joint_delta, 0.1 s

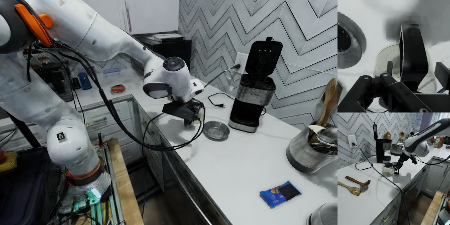R joints 7 -16 -8 -149 34 156 -64, 512 14 80, 40 25 -88, -55 84 -1, 65. Camera 152 -484 515, 36 73 -57, 89 -45 -2

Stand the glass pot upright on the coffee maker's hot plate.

R511531491523525503483499
